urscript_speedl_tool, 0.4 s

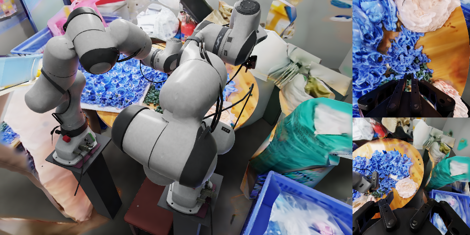R 252 512 811, 16 87 47, 93 2 -36, 88. L -16 822 999, -2 100 1, -18 1 -98, 15. Camera 920, 0 71 71, 100 0 0

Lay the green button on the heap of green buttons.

speedl(in_tool([0.000, 0.000, 0.000, 0.00, 0.00, 0.00]), a=5) # right
rq_move(0) # right
speedl(in_tool([-0.170, -0.137, 0.044, 0.00, 0.00, 0.00]), a=5) # left
rq_move(254) # left
